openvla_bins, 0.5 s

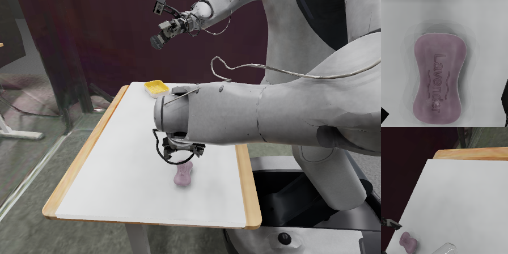R -143 -357 939, -74 52 -42, -37 21 90, 120. L -15 72 700, 0 40 92, 100 1 -1, 85. Camera 544, 0 -81 -58

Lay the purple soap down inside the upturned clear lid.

128 128 128 128 128 128 254 126 142 131 126 134 131 168
